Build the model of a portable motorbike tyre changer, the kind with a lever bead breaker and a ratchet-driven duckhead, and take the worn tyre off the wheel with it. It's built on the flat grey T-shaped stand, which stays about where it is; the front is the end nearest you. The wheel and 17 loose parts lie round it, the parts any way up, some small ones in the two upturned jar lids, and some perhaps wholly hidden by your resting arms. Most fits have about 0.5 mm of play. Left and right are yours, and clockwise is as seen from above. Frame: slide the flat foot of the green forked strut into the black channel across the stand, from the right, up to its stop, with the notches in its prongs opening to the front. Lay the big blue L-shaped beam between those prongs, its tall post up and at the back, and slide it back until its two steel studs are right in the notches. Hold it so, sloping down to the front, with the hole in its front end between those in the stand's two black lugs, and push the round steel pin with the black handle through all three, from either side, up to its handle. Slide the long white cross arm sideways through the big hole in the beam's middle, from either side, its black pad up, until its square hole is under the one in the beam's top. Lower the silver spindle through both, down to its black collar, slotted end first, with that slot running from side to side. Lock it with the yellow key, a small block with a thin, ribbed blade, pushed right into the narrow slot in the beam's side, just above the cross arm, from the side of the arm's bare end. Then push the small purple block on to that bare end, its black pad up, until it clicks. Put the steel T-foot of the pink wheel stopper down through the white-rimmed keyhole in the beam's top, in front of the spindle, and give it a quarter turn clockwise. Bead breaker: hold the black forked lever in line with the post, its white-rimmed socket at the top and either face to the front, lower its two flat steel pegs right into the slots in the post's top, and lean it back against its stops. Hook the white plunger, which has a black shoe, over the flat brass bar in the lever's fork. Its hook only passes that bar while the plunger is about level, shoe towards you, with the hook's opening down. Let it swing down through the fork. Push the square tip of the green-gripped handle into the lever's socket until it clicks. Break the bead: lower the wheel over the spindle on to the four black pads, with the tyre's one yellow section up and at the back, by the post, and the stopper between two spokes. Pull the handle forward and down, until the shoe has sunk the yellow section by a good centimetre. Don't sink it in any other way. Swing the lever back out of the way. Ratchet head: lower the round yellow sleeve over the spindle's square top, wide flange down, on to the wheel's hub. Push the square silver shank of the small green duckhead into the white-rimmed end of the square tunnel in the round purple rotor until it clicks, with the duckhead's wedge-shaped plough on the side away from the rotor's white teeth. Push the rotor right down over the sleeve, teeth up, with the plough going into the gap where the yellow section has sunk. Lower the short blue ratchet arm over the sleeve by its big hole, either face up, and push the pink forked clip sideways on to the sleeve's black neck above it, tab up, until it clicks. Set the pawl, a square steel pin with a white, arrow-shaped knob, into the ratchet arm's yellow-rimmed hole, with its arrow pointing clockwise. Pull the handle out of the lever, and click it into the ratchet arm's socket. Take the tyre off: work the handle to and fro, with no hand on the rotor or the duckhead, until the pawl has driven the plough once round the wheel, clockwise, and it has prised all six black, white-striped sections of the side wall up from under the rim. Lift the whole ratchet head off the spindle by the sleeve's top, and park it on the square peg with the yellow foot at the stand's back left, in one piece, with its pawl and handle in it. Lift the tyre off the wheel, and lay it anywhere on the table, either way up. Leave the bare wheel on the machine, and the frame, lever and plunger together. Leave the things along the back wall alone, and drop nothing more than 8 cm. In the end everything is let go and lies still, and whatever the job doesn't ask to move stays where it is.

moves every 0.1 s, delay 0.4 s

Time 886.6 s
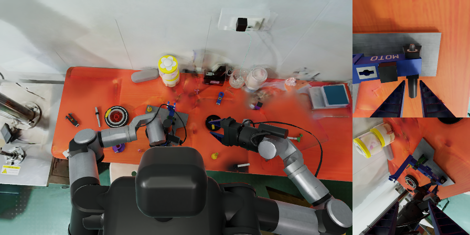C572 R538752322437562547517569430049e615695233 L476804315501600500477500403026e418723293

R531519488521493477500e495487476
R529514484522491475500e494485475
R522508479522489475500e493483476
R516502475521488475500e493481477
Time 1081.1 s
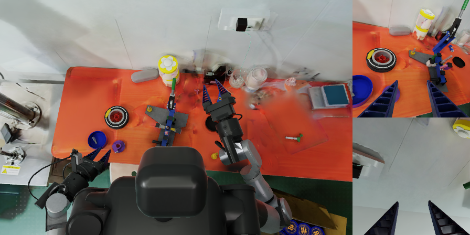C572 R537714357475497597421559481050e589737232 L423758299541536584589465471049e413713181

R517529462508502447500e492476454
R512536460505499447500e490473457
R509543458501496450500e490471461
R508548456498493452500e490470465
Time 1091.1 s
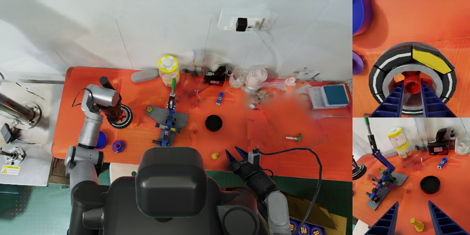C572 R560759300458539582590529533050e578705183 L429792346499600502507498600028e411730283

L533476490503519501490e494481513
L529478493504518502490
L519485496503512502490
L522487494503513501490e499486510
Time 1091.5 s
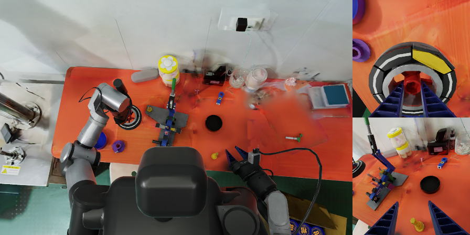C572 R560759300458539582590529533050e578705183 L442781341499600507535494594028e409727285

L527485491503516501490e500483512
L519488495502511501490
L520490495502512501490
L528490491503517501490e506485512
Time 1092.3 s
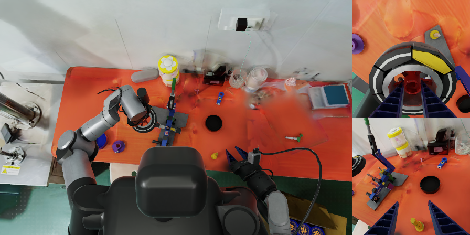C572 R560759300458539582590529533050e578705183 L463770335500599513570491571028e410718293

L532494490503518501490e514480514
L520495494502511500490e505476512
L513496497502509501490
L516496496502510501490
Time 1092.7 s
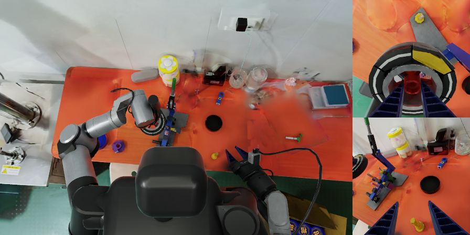C572 R560759300458539582590529533050e578705183 L473768331502599516583489554028e413713297

L518496494502510500490e509484508
L513496497502507500490e505480508
L506497500502504501490
L504501500501502501490
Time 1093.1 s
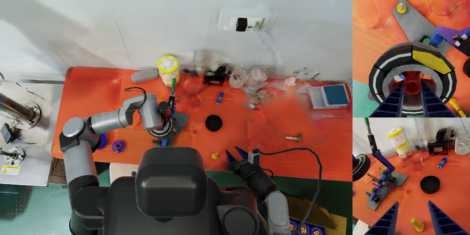C572 R560759300458539582590529533050e578705183 L482767328504598518592489538028e417707301

L504505501500502500490
L503505502e500490503
L502505502501501500490e499488503
L501503503
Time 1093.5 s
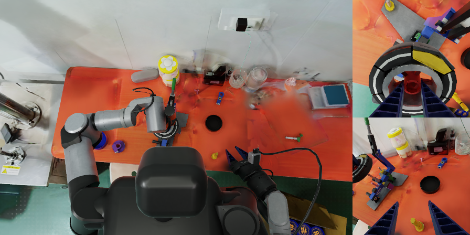C572 R560759300458539582590529533050e578705183 L487766327505598519595489530028e420702304

L502504502
L503503501500501500490
L502502501
hold
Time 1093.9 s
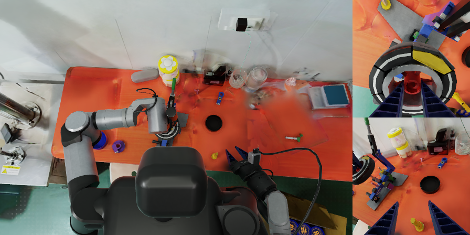C572 R560759300458539582590529533050e578705183 L488769327505598519596489527028e420700304

hold
hold
hold
L499501500
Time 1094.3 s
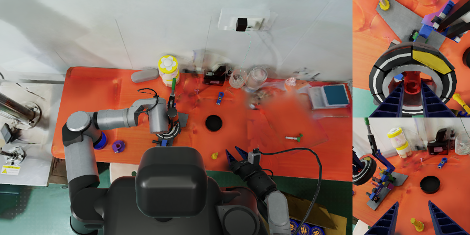C572 R560759300458539582590529533050e578705183 L488770327505598519596490527028e421701304

L498503500
L497505500
L497504500
L498502501
L499500501
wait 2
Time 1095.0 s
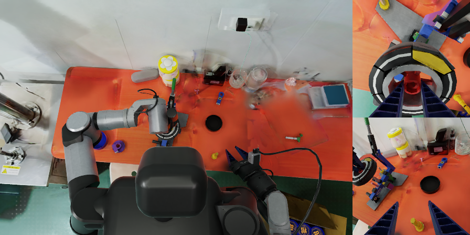C572 R560759300458539582590530533050e578705183 L488771327506598519596489527028e420701304

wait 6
L500501500
L500502500500501500490
L500502500
L500502501
L500502501
L500502501
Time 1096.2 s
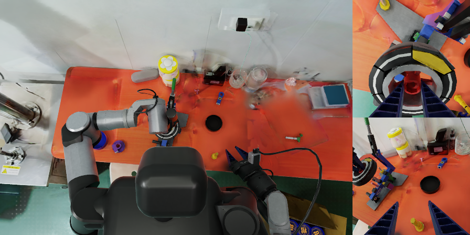C572 R560759300458539582590530533050e578705183 L488771327505598519596489526028e420701304

L501504501
L501506502
L501505501e499498500
L501505501e499498500
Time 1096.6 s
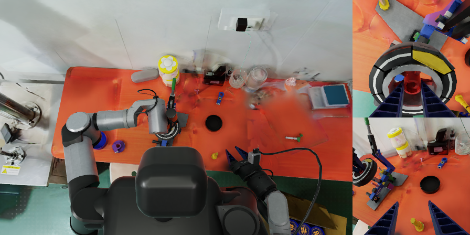C572 R560759300458539582590530533050e578705183 L488772328506598519596489526028e420702304

L501505502
L500505502
L501504500
L501504500
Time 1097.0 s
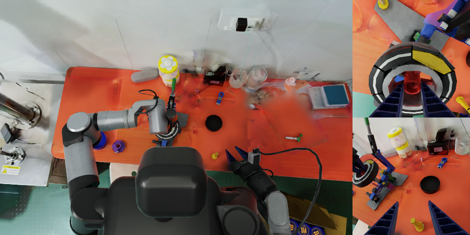C572 R560759300458539582590530533050e578705183 L488774328506598519596489526028e420702304

L502505501
L502506501
L502504501
L501504501
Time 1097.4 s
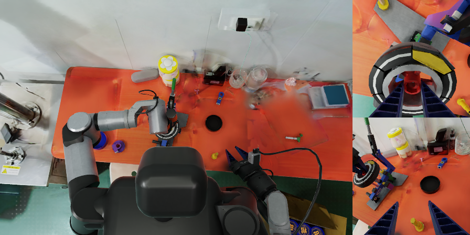C572 R560759300458539582590530533050e578705183 L488776328505598520596489526028e420702304

L501506501
L501507500
L501504500
L502504501
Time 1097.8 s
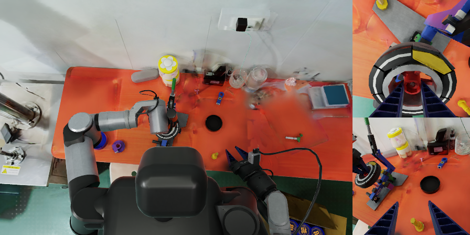C572 R560759300458539582590530533050e578705183 L488778329505598519596489526028e421703304

L502505501
L501506500
L501504500
L502505501
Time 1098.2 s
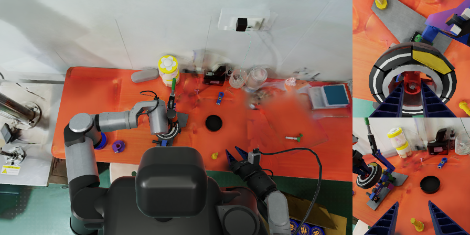C572 R560759300458539582590530533050e578705183 L488780329505598520596489526028e421704303

L502506501
L501506501
L501504500
L501504501
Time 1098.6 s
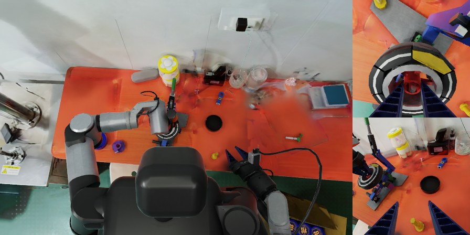C572 R560759300458539582590530533050e578705183 L488781330506598520596489526028e421705303

L502505501
L502506501
L501504500
L501505500
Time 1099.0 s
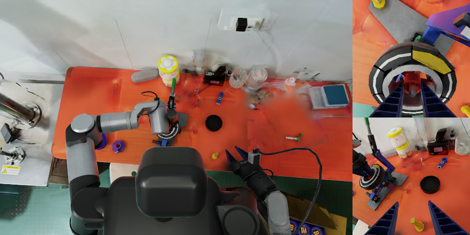C572 R560759300458539582590530533050e578705183 L488783330506598519596489526028e421706303

L501506501
L501506501
L501504501
L501504501
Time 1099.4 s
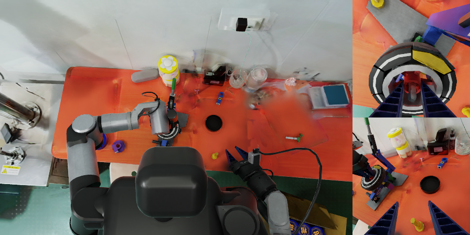C572 R560759300458539582590530533050e578705183 L488785330506598519596489526028e422707303

L501505501
L501506501
L501505501
L501504500
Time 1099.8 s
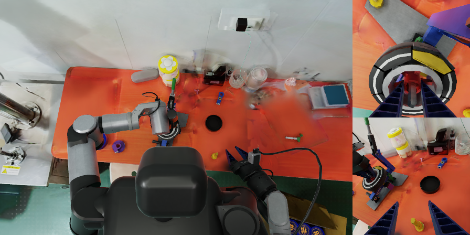C572 R560759300458539582590530533050e578705183 L488787331506598519596489526028e422708302

L501504500
L501504501
L501504501
L501502500
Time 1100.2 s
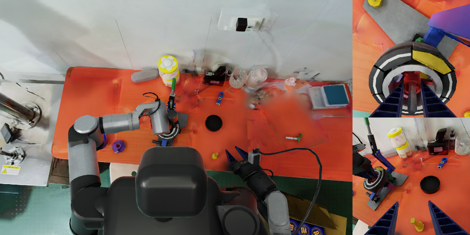C572 R560759300458539582590530533050e578705183 L488789331506598519596489526028e423708302

hold
L500500500
hold
hold
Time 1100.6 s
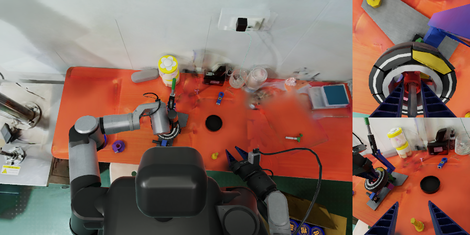C572 R560759300458539582590530533050e578705183 L489790331506598519596489526028e423709302

hold
L500500500500500500514
L500500500500500500507
hold
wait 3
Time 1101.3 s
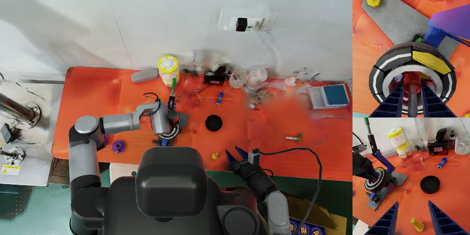C572 R560759300458539582590530533050e578705183 L489790331506598519596489526032e423709302

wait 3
L499489498
L499477495
L500470497499498498500
L500469499497497496500
L500473504494492494500
L501478507491489491500
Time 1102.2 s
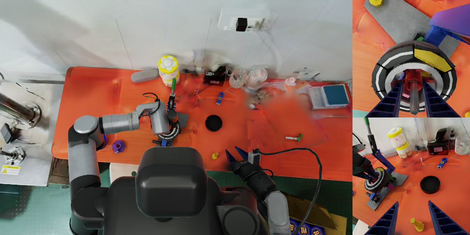C572 R560759300458539582590530533050e578705183 L488787331505598519596490526035e422708302

L499480510490487490500
L498481510490487491500
L499481509490487491500
L499481509490487490500
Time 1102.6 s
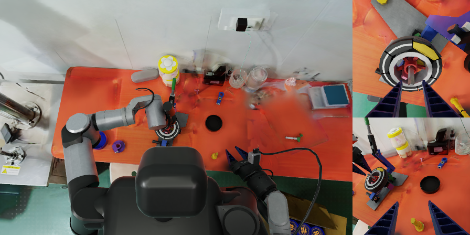C572 R560759300458539582590530533050e578705183 L488777330510599514594486532035e419704303

L499482509489487490500
L499482510489487490500
L499482510490487491500
L499482510490487491500
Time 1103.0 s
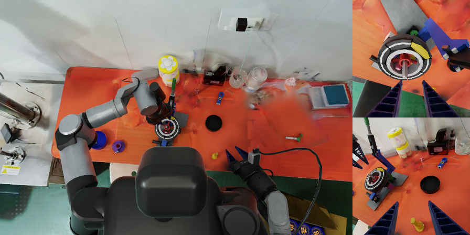C572 R560759300458539582590530533050e578705183 L488768333524597501582480553035e415702302

L499482509489488490500
L498483511489487490500
L499484511490487491500
L500484511489487491500
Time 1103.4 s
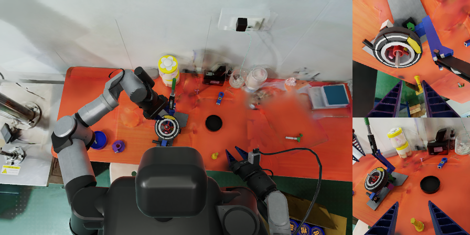C572 R560759300458539582590530533050e578705183 L488760337538592492568478570035e412702301

L499484511489487491500
L500485512489487490500
L500485512490487490500
L500486512489487491500
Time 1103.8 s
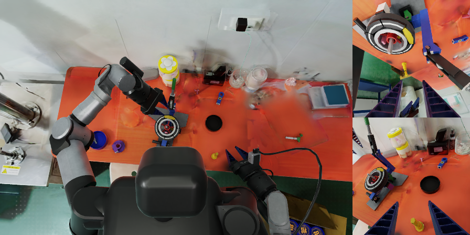C572 R560759300458539582590530533050e578705183 L488753340553584486551482584035e411702300

L501486512489488491500
L501487513489487490500
L502487513490487490500
L501488513490487491500
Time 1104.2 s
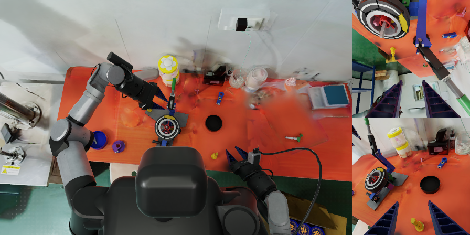C572 R560759300458539582590530533050e578705183 L488747345567573485532490594035e410703300

L501487514489488490500
L501488514489488490500e501511496
L502488514489487490500
L502488514490487490500
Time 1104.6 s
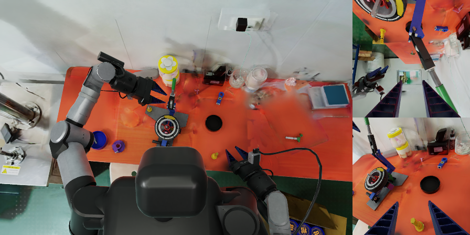C572 R560759300458539582590530533050e578705183 L489741350578561489514501599035e409705299

L501488514490488491500
L502488513490488491500
L502487513490488490500
L502488512489488490500
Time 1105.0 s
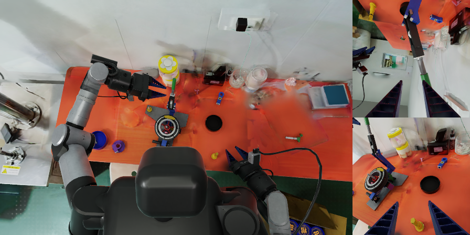C572 R560759300458539582590530533050e578705183 L489736356588548496496516599035e408709297

L501493507494493494500
L501498501
hold
hold
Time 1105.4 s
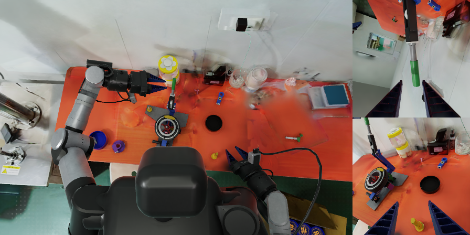C572 R560759300458539582590530533050e578705183 L490730362593535506482532593035e407712295

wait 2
L509502500500500500493
L516504501500500500493
L518505500
L510503500
L507503501
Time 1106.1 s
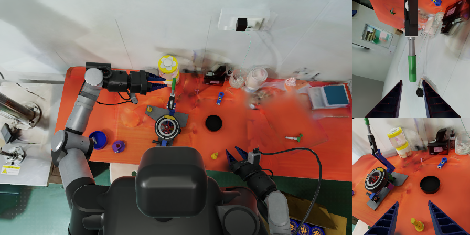C572 R560759300458539582590530533050e578705183 L490729363594532509479536591033e406714294

L508503501
L509503500
L506503500
L506502500
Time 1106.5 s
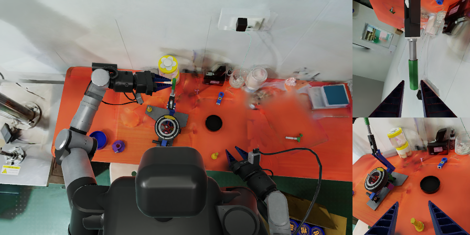C572 R560759300458539582590530533050e578705183 L496731364594532509480536591029e409715294

L506502501
L506502501
L505503501
L503502500
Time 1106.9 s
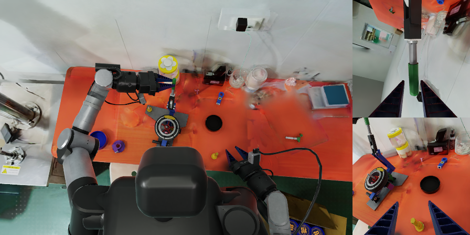C572 R560759300458539582590530533050e578705183 L499732364594532509480536591029e411715295

hold
hold
hold
L498497491507503499491
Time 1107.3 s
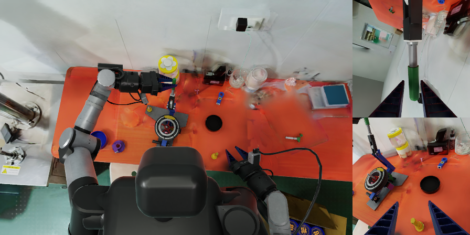C572 R560759300458539582590530533050e578705183 L501732364594532509480536591029e412716295

L495493481515505497491
L492493477517505496494
L493494475517506496500
L493496475518506496500
L493498475518506496500
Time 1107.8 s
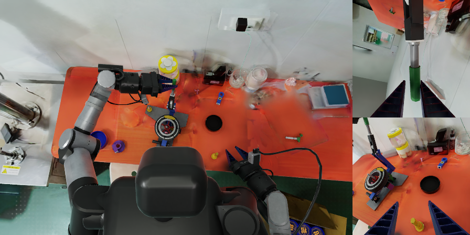C572 R560759300458539582590530533050e578705183 L501732362595530508483529594023e411717294

L493500475517505497500
L493501476517505498500
L492503476518505498500
L492505476518505498500
